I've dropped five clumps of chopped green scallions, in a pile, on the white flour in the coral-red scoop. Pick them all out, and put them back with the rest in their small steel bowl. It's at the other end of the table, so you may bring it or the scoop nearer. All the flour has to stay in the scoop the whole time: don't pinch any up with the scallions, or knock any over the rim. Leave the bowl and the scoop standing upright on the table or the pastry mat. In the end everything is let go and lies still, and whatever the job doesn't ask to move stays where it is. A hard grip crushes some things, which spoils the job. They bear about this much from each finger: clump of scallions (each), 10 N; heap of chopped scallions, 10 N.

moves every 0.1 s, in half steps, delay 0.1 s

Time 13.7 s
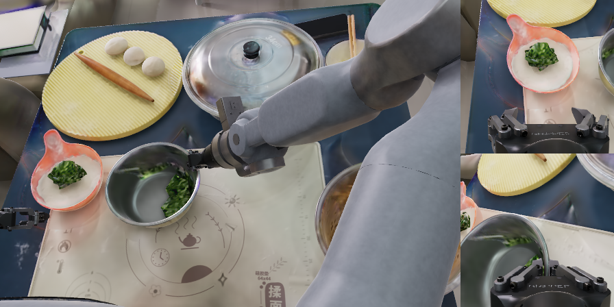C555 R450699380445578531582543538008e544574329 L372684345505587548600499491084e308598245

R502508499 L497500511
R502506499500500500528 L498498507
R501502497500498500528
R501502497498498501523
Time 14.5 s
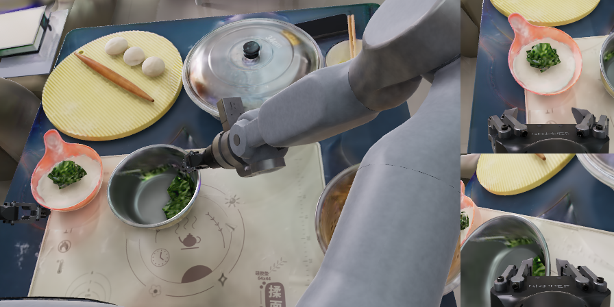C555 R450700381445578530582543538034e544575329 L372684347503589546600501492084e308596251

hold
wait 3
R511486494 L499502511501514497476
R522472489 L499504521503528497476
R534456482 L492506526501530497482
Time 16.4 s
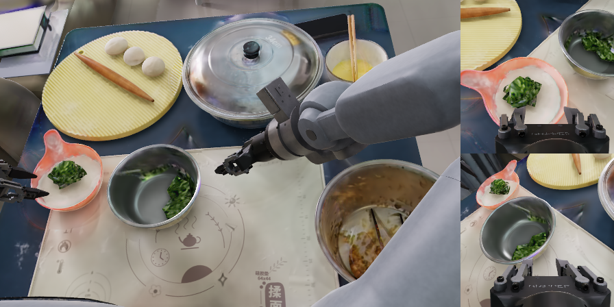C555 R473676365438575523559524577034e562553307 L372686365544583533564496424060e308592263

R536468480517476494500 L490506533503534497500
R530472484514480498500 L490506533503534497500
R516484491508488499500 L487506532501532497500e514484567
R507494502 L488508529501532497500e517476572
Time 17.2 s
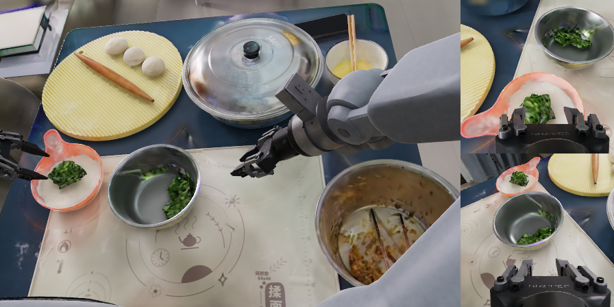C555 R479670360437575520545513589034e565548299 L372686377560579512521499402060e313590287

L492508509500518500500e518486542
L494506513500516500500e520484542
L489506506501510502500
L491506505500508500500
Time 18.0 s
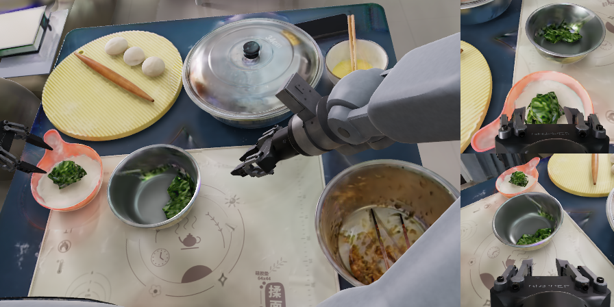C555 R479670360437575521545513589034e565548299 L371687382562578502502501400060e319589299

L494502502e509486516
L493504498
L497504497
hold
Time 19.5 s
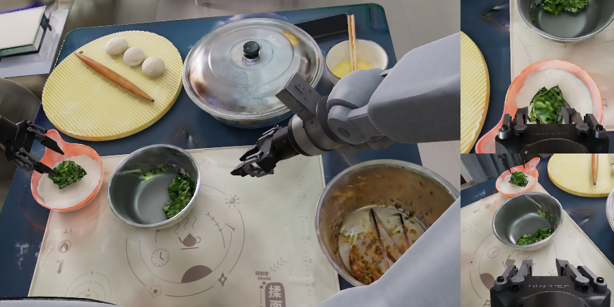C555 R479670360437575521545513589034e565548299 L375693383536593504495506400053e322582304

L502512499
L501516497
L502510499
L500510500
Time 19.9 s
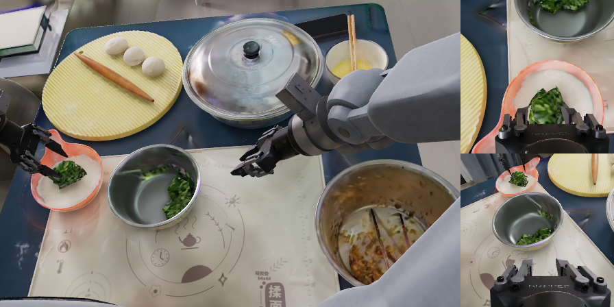C555 R479670360437575521545513589034e565548299 L376695382536593504495506400052e323582305

L501512502
L500514500
L500510500
L498504501500500500495
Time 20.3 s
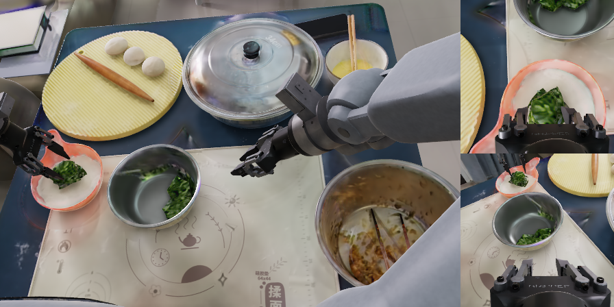C555 R479670360437575521545513589034e565548299 L376697382535593504495506400052e323583305

L501502502500500500495
L501502502500500500495
L500502500500500500495
L498500501500500500495
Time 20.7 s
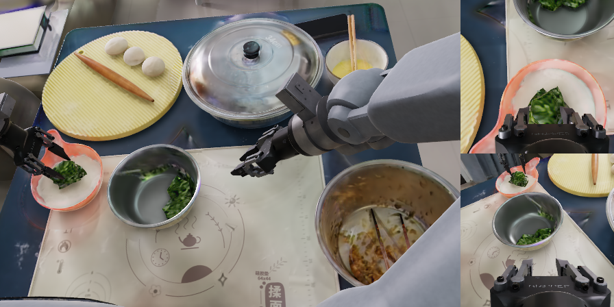C555 R479670360437575521545513589034e565548299 L377698382535593504494506400048e323583306

L498500501500500500495
L498500501500500500495
L500500500500500500495
L500500500500500500495
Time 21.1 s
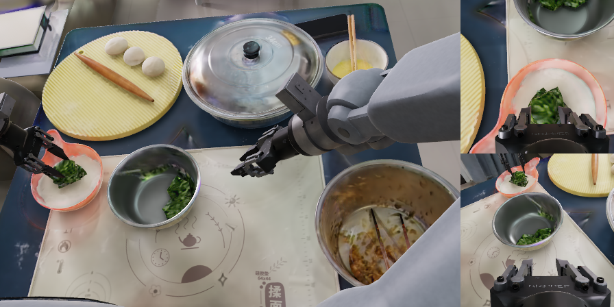C555 R479670360437575521545513589034e565548299 L376698383535593504495506400041e323583306

L500500500500500500495
L500500500500500500495
L500500500500500500495
L500500500500500500495
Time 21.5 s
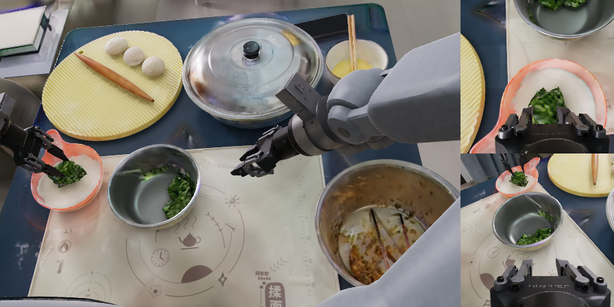C555 R479670360437575521545513589034e565548299 L376698383535593504495506400037e323583306

L500500500500500500495
L500500500500500500508
hold
hold
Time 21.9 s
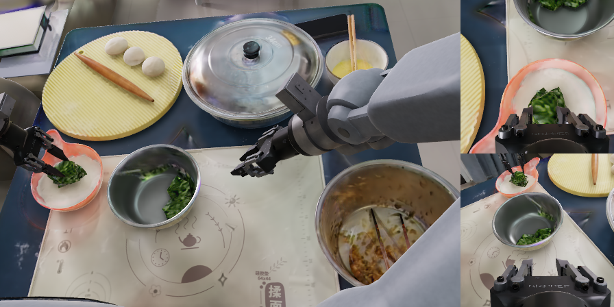C555 R479670360437575521545513589034e565548299 L376698383535593504495506400037e323583305

hold
L500484500500494500500
L500468500500490500500
L510460499501480497500
L519464494501470497500
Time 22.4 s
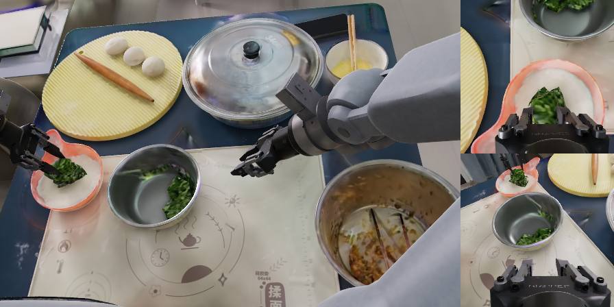C555 R479670360437575521545513589034e565548299 L376695383535594505499506400037e322582304

L529472486499466496500
L539472483499466496500
L541474482501466497500
L541474482501468497500
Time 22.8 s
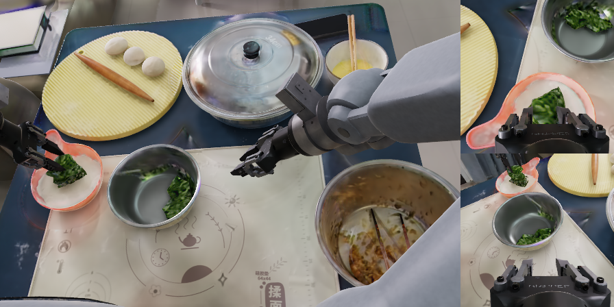C555 R479670360437575521545513589034e565548299 L380689381534593515527506404037e318582297

L542476480501468496500
L541474482501468497500
L539476479499468498500e511436503
L537476479499468498500
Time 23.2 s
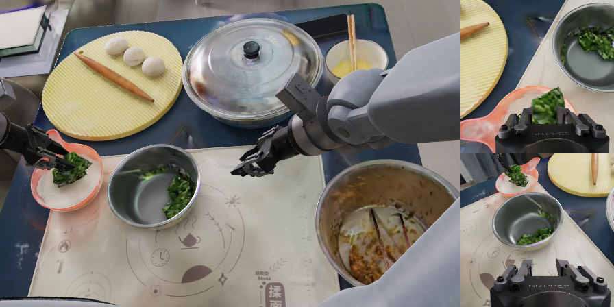C555 R479670360437575521545513589034e565548299 L387684378531592524551505414037e316581293

L529478480500468500500
L530482477500468500500e520444508
L535478478500468500500e518458509
L535478478499468498500
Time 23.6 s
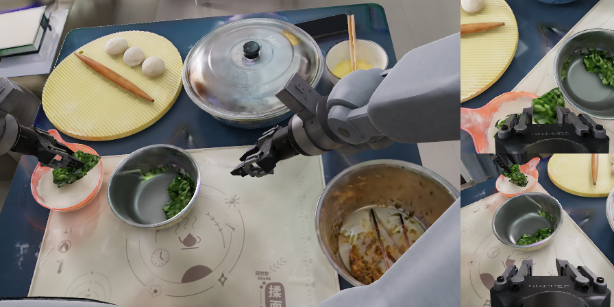C555 R479670360437575521545513589034e565548299 L394679375526591531571504430037e320568295

L536478480499468498500
L538476481499468498500e528458520
L540476481501468497500e538442527
L532478481502468499500
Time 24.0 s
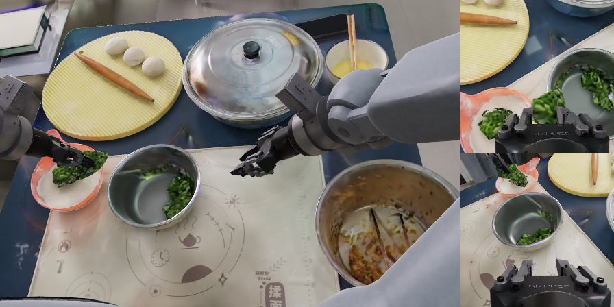C555 R479670360437575521545513589034e565548299 L401674371519591537587502451037e324562298

L531480479500466500500
L536476482500468500500
L535476484499470498500
L530480484499472498500
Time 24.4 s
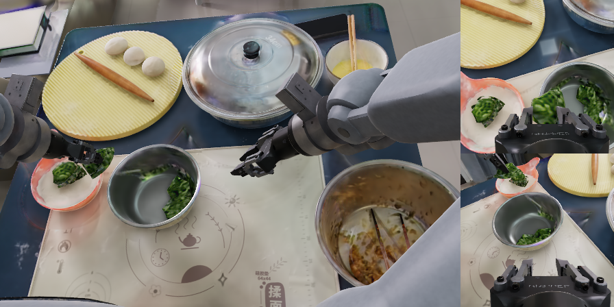C555 R479670360437575521545513589034e565548299 L407670368510591540597501474037e330555303

L518490490500484500500
L508498493
hold
hold
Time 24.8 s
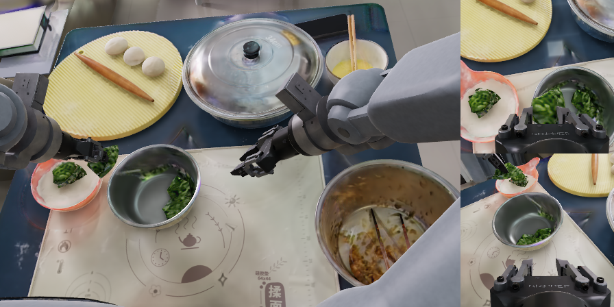C555 R479670361437575521545513589034e565548299 L410668366507591541599500484037e334552306

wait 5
L505514509501502502500e509504514
L519554527499506504500e538516553
L544606544499510504500e574538596
L571646544499516503500e598566619
L595662526497520499500e607592614
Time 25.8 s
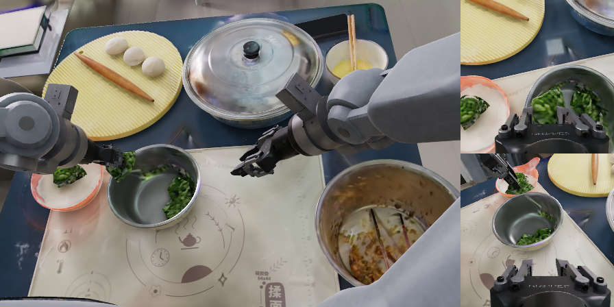C555 R479670361437575521545513589034e565548299 L417683371507591540597503478037e344558318

L599648507497518497500e597596590
L571600500499512496500e566572554
L533540504499506498500e525532519
L507506508
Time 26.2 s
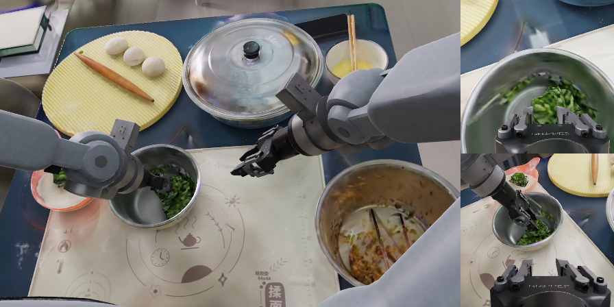C555 R479670361437575521545513589034e565548299 L433708372512592537594501467037e360573335

L502496506
hold
hold
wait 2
L501500502499500498514
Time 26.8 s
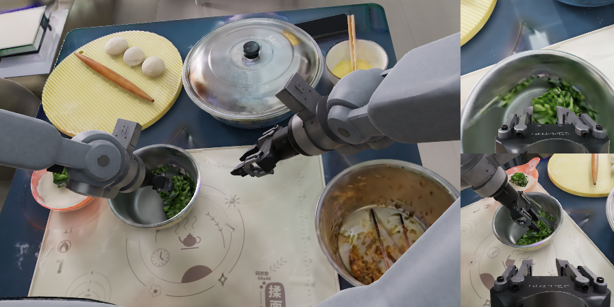C555 R479670361437575521545513589034e565548299 L433708372513592537594501467037e361574335

L501500502499500498514
L499500503500498500511
hold
hold
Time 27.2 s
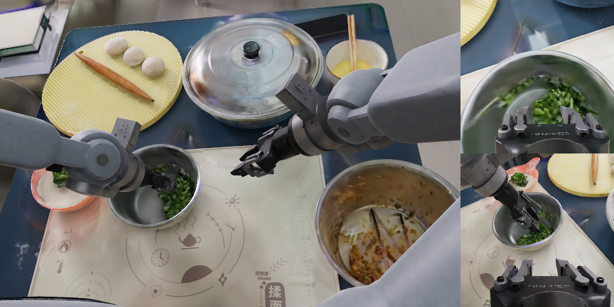C555 R479670361437575521545513589034e565548299 L433708373513592537594500467050e360573335

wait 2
L497480497502502499500
L494462494502506499500
L480436492504510499500
L469424489504512499500
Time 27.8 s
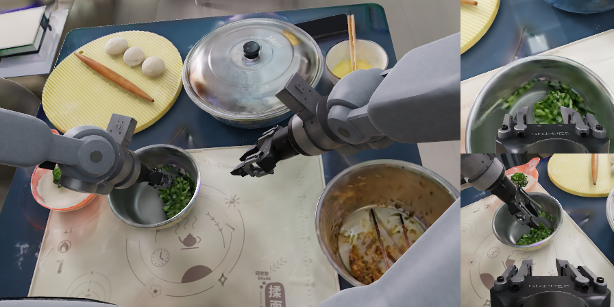C555 R479670361437575521545513589034e565548299 L432702373514591539594500465050e357570332

L454430494503512497500
L444442497501512497500
L435460500502510499500
L441468505502510499500
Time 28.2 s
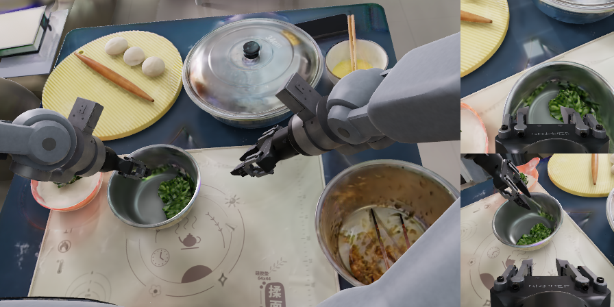C555 R479670361437575521545513589034e565548299 L422689373519590540590500457050e344561321

L437478502501508497505
L435480507501508497505
L431490502502508499505
L430494506502508499500
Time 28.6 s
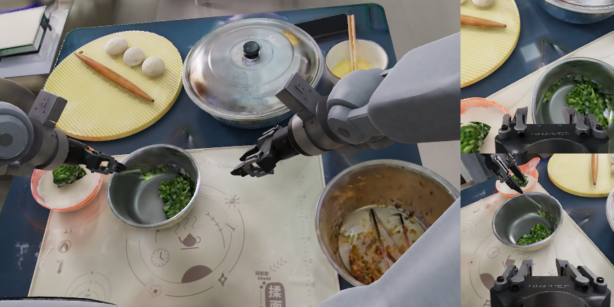C555 R479670361437575521545513589034e565548299 L410685375523589540587500451054e333560310

L430504504502508499500
L429506507502508499500
L429512502501506497500e476496459
L429512507502506499500e482492464
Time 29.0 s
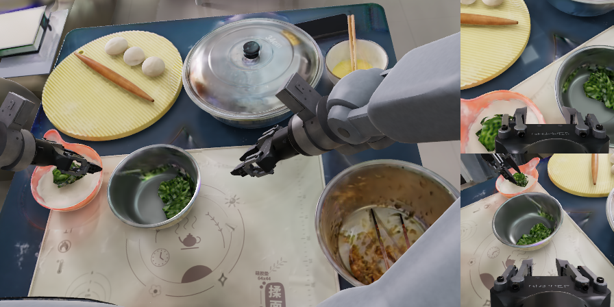C555 R479670361437575521545513589034e565548299 L396685375526588539583500445056e325562299

L427512507502506499500
L430510506502506499500
L453508503
L465506503502502499500e499492490
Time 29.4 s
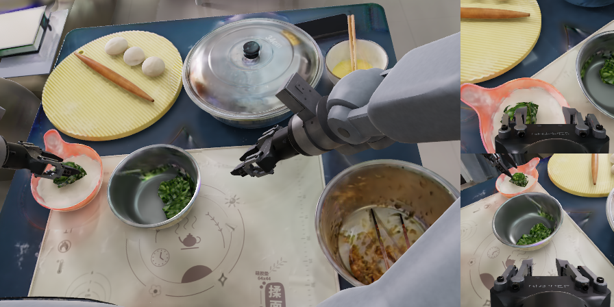C555 R479670361437575521545513589034e565548299 L383688376529587539581500441056e321562293

L467504502501504497500e499490492
L461508502500504500500
L470504506
L478502503502502499500
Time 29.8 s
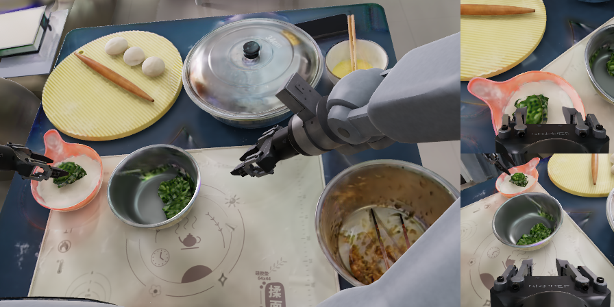C555 R479670361437575521545513589034e565548299 L377689377531587539579500439056e320562291

L482502502
L483504499
L488502502
L490500501500502500500
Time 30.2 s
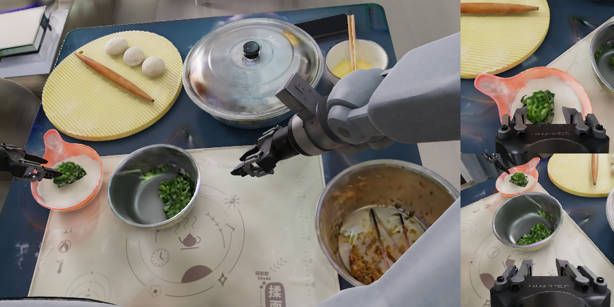C555 R479670361437575521545513589034e565548299 L374689377531586540579500438056e319562290

L488500502
L485502501
L487502500502502499500
L494502500
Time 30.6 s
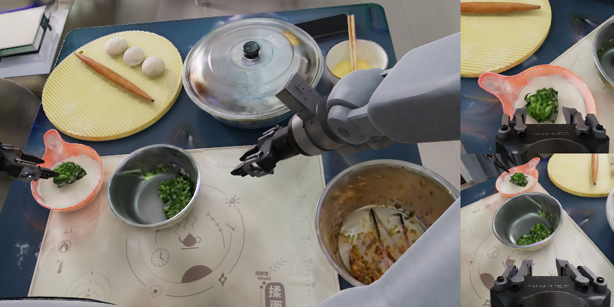C555 R479670361437575521545513589034e565548299 L372689377531586539578500437056e319562289

hold
hold
hold
L506512504501492502495
L512524511504484505495
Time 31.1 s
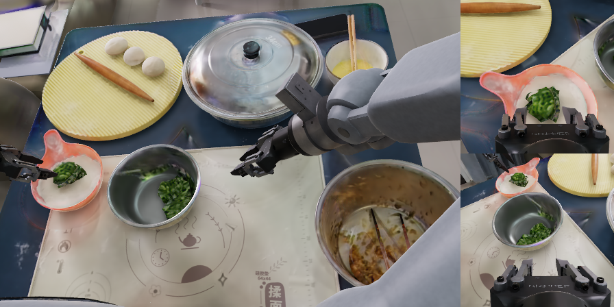C555 R479670361437575521545513589034e565548299 L371690378531586540578501438055e319563289

L517528507504486505500
L518526503501492504500
L511522503501494502500
L509512501
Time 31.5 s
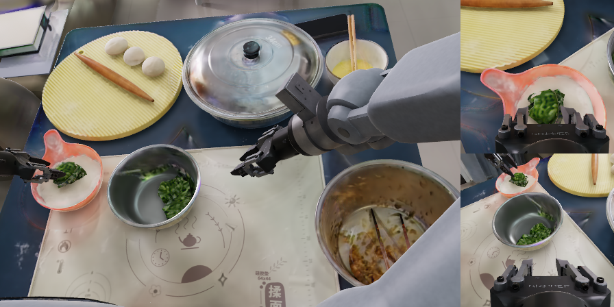C555 R479670361437575521545513589034e565548299 L372695380524586545584505445052e320565293

L504510501
L505510503
L501512504
L501512504
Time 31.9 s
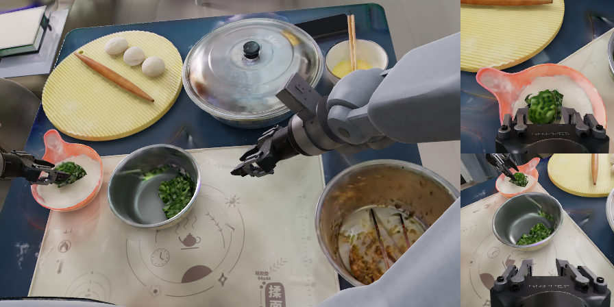C555 R479670361437575521545513589034e565548299 L374697380524586545584505446052e321566296

L499510504
L499510504
L499506503501498502495
L501502502501498502495
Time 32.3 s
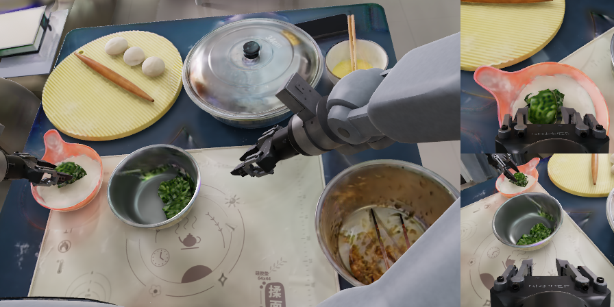C555 R479670361437575521545513589034e565548299 L374699381524586545584505446051e322566297

L504500499500500500495
L504500499500502500495
L501500497500500500495
L501500497500500500495
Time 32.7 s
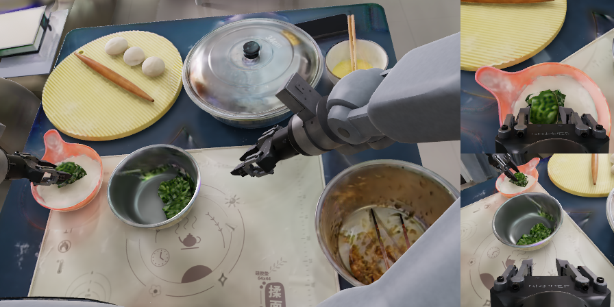C555 R479670361437575521545513589034e565548299 L374699381523586545584506446045e322567298

L501500497500500500495
L500500500500500500495
L500502500500500500495
L498502501500500500495
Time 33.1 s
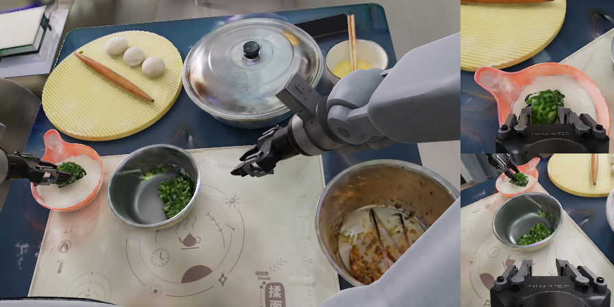C555 R479670361437575521545513589034e565548299 L374699381523586545584505446041e322567298

L497502499500500500508
L498500501
L500500500
L500500500
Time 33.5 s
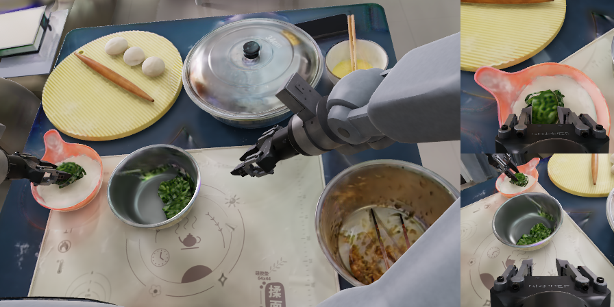C555 R479670361437575521545513589034e565548299 L374699381524586546584505446040e322567298

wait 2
L500500500500500500517
L500500500500500500517
L500500500500500500513
L500500500
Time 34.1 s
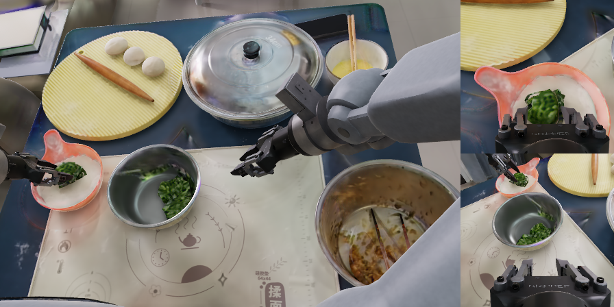C555 R479670361437575521545513589034e565548299 L374699381524586546584505446054e322567298

hold
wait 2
L501500496504506505500
L501498491508510510500
L506496487508512510500
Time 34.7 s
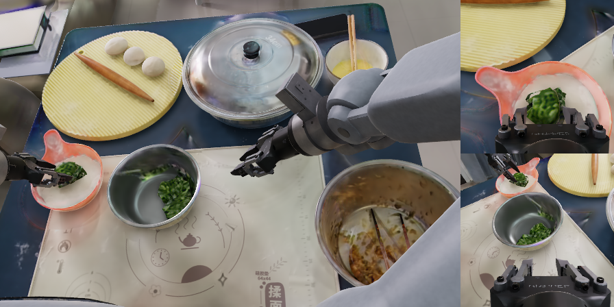C555 R479670361437575521545513589034e565548299 L373700380522586546583509444056e322566298

L508496491504508505500
L506500494504506505500
L505504496506508506500
L506504494503506503500
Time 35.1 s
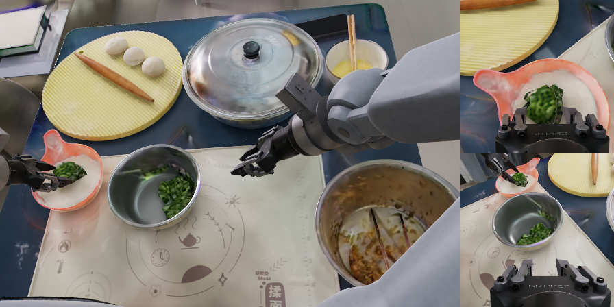C555 R479670361437575521545513589034e565548299 L374699379520585548579515440056e322565297

L503504495501502502495
L502500499500500500495
L504500499500500500495
L504498499500500500495
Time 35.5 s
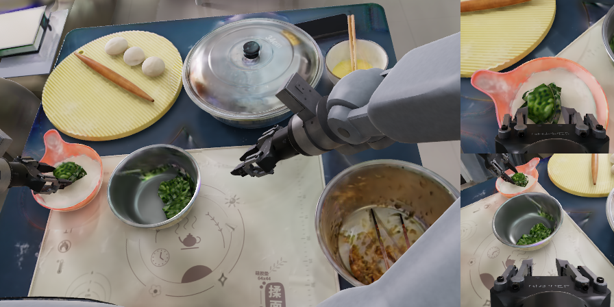C555 R479670361437575521545513589034e565548299 L374700378520585549578517439052e322565298

L504498501502502499495
L503498501502500499495
L501498502500500500495
L500500500500500500495
